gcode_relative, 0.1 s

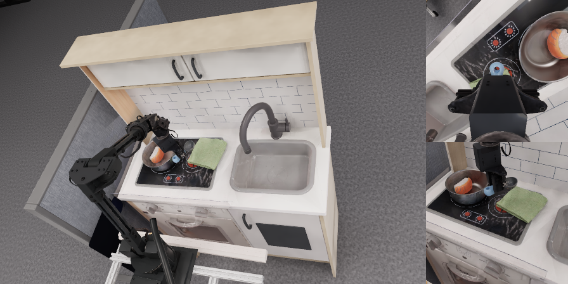R 312 23 91, -1 -6 -100, 60 80 -5, 18. Camera -183 -507 896, 51 41 -76, 25 -91 -32

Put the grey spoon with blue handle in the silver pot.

G91 G1 X0.7 Y8.5 Z1.0 A0.0 B-0.1 C1.6 S0.0
